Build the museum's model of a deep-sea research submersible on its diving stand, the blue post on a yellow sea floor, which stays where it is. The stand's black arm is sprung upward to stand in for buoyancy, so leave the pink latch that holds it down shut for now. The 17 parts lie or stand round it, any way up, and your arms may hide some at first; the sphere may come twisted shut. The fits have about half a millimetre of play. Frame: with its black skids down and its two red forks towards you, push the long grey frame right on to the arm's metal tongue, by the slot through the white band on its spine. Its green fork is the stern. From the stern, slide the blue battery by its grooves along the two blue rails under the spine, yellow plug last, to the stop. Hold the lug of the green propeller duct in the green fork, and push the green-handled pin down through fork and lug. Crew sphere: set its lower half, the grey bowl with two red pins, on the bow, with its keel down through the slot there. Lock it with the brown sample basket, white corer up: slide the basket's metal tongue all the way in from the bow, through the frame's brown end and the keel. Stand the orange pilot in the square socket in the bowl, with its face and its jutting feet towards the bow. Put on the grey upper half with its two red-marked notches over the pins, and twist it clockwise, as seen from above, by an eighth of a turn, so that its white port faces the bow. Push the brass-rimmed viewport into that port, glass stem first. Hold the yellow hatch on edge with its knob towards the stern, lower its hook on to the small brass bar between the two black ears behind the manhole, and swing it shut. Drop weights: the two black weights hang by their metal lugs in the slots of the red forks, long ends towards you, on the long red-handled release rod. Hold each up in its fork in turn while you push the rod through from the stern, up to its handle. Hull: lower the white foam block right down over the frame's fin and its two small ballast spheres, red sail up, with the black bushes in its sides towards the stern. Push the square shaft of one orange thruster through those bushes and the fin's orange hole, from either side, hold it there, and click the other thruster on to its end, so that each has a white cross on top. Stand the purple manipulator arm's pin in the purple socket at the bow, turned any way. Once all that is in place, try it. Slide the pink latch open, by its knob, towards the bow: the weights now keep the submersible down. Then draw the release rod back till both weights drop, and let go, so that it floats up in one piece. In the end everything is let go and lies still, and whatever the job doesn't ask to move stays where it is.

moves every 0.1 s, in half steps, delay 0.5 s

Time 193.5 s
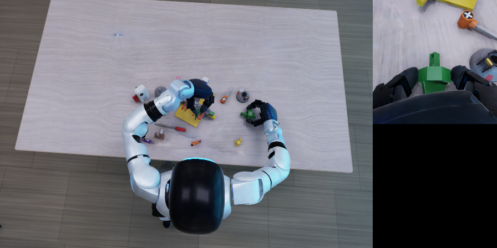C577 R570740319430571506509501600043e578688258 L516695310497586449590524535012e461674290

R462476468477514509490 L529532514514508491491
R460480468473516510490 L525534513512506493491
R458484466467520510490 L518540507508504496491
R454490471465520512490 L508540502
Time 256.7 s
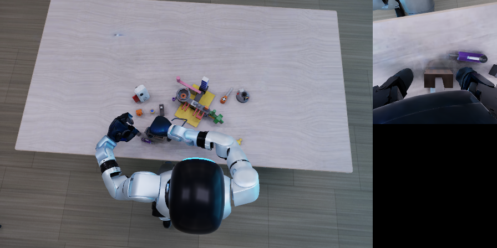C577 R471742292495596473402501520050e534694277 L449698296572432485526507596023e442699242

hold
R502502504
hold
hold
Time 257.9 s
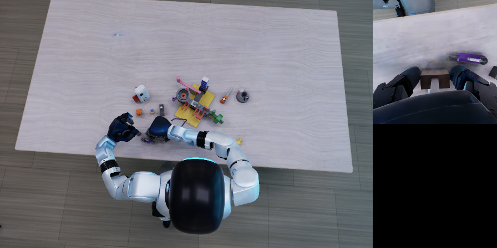C577 R471742292497596474402502520038e535693278 L449698296572432485526507596023e442699242

R557398511537476520490
R557404513537476520490
R554410507537470520490
R557416511539472520490
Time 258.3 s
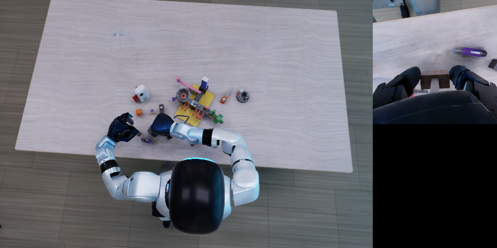C577 R476730294497598478402501517038e543690281 L449698296572432485526507596023e442699242

R561424511539472520490
R561428511539472520490
R551438509535472520490
R540452506529474516490
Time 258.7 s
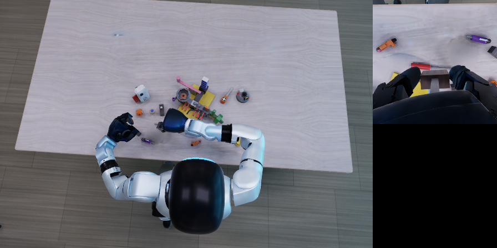C577 R488716297491600498401491505038e558683282 L449698296572432485526507596023e442699242

R532462506525480513490
R524472507519488509490
R520478507517490509490
R521482509515492509490
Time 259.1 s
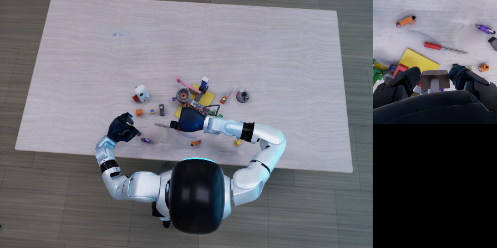C577 R501706300481597517402483488038e571675278 L449698296572432485526507596023e442699242

R521486509512492507490
R518490507510494505490
R516490505510494505490
R518490507510496505490
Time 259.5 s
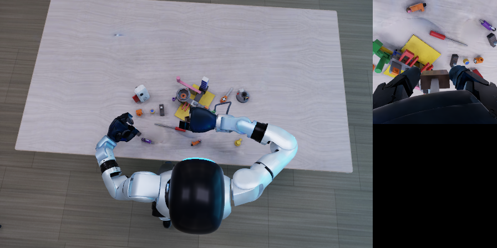C577 R506701301474593525405480477038e576671275 L449698296572432485526507596023e442699242

R518490507508496506490
R514492505506496504490
R508492504
R504494504
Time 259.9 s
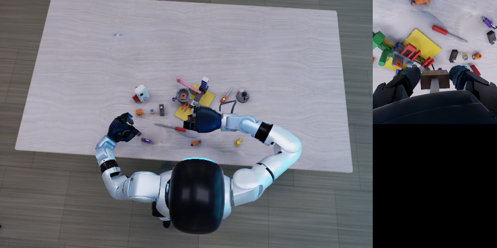C577 R509700302471591530406479472038e578669273 L449698296572432485526507596023e442699242

R502494504
R502494504
R502492502
R502492502
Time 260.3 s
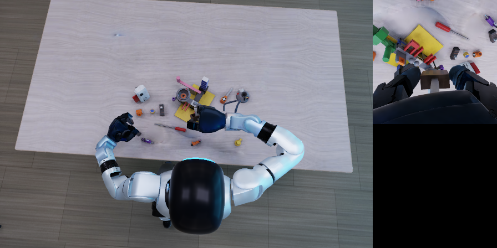C577 R511700302469590532407479469038e579668272 L449698296572432485526507596023e442699242

R502492502
R502492502
R502492502
R500494500
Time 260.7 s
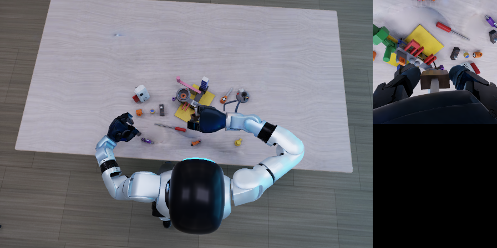C577 R511700302469590532407479469038e579668272 L449698296572432485526507596023e442699242

hold
hold
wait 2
L516498505509508512500
L533496512517514523500
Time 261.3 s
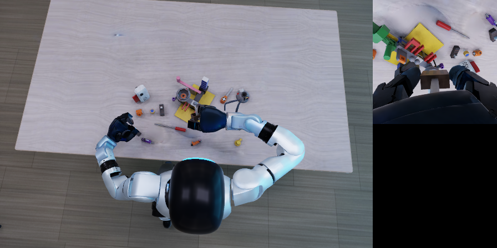C577 R511699303468589533407479469038e579668271 L449698296572432485526507596023e442699242

L545496515522520531500
L547494515524520533500
L547494513524520533500
L549494513524520533500
L549496515524520533500
L549496517524520533500
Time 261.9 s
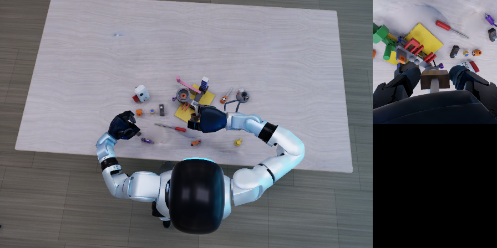C577 R511699303468589533407478469038e579668271 L453697298577440476531502595023e441699245

L547496517524520533500
L547496515524520531500
L547496515526520531500
L549496515526520533500
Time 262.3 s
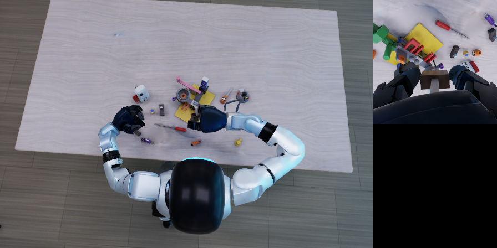C577 R511699303468589533407478469038e579668271 L461695301582460459543495590023e441698250

L549496517526520533500
L549494517526520533500
L547494517526520533505
L547496515526520533505
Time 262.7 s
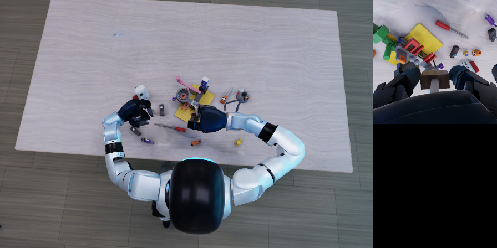C577 R511699303468589533407478469038e579668271 L469694304581482445555491583023e442697257

L547496517526518533505
L547496517526518531500
L547494517526518531500
L547494517526520531500
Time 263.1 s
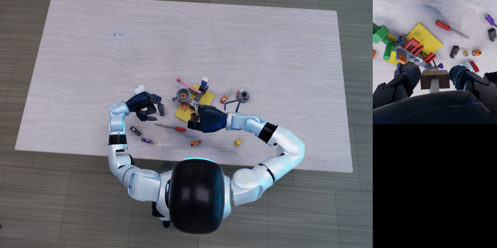C577 R511699303468589533407478469038e579668271 L477692307575506434567490574023e443695264

L547494517526520533500
L549496517526520531500
L547496517524518531500
L547496517524518531500
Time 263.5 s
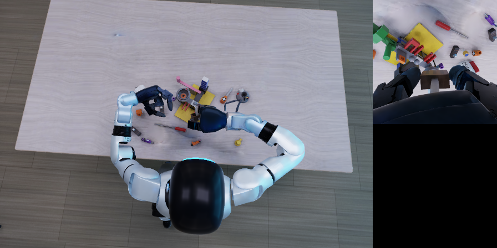C577 R511699303468589533407478469038e579668271 L485691310563528428576493564023e445691271

L547494519526518531500
L547496519526520531500
L547496519526520533500
L543494518524518531500
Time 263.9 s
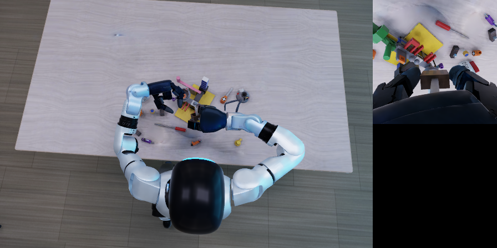C577 R511699303468589533407478469038e579668271 L494689312547550427585498553023e449687278

L531496512517512521500
L527498510515512519500
L527496510517512519500
L529492510519512519500
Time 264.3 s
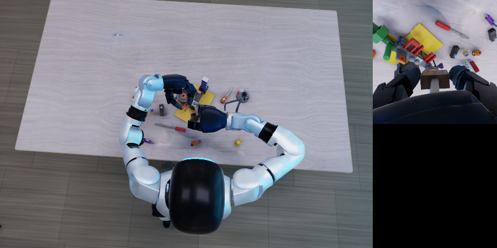C577 R511699303468589533407478469038e579668271 L502688315528567431590507543023e455682285

L517494509513508513500
L512500503508504508500
L512502499506504504500
L516502497508504504500
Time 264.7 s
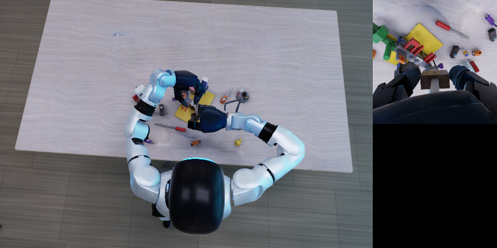C577 R511699303468589533407478469038e579668271 L507688316513576436592515537023e460677289

L520504497508504504500
L518504497508504504500
L514500499506502502500
L510496499
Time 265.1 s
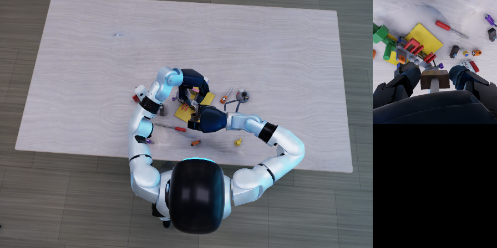C577 R511699303468589533407478469038e579668271 L509689317506579439592519534023e462676290

L508494502
L508492502
L508492504
L508492502
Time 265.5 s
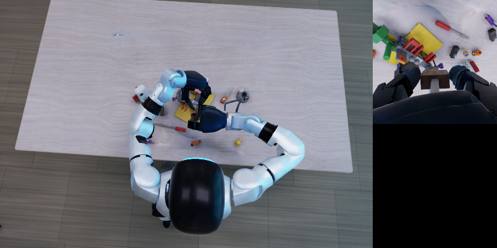C577 R511699303468589533407478469038e579668271 L511691316503581441592521533023e463676290

L508492504
L508492504
L506492502
L506492504
